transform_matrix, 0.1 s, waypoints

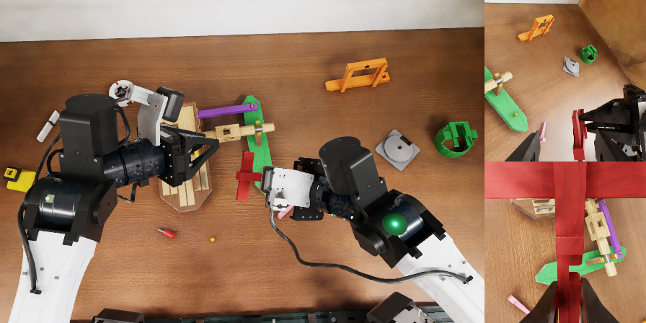R 255 -48 237, 47 54 -70, 87 -17 46, 14. L 283 77 344, 42 -79 -45, -57 -62 54, 37. Camera 19 32 914, 37 -2 -93, -4 -100 0
right matrix: -0.131 0.873 0.470 0.255 0.823 -0.169 0.542 -0.048 0.553 0.458 -0.696 0.237; gripper: 0.014
left matrix: 0.705 -0.568 0.424 0.283 -0.025 -0.618 -0.786 0.077 0.709 0.543 -0.450 0.344; gripper: 0.037

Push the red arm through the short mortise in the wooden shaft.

right matrix: -0.190 0.825 0.533 0.281 0.799 -0.186 0.572 -0.043 0.571 0.534 -0.623 0.276; gripper: 0.000
left matrix: 0.695 -0.588 0.414 0.281 -0.028 -0.597 -0.802 0.073 0.718 0.546 -0.431 0.353
